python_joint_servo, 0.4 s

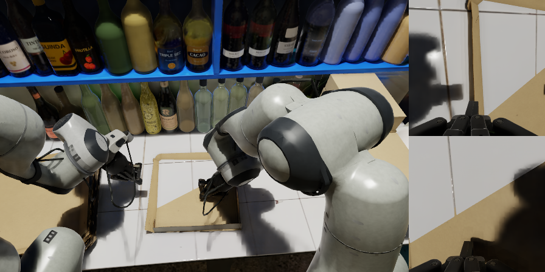R joints 29 20 -1 -143 89 150 -55, 380 -22 20, -1 55 -84, -2 -83 -55, 0. L joints 76 12 -79 -153 -32 152 27, 407 205 89, 0 -44 -90, 0 -90 44, 0. Camera -110 -21 962, 64 -1 -77, -2 -100 0
right.servo_j([0.511, 0.346, -0.011, -2.491, 1.546, 2.624, -0.953])
right.gripper.move(0.000)
left.servo_j([1.335, 0.211, -1.379, -2.678, -0.557, 2.662, 0.465])
left.gripper.move(0.000)

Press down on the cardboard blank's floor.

right.servo_j([0.509, 0.420, -0.008, -2.442, 1.593, 2.628, -1.026])
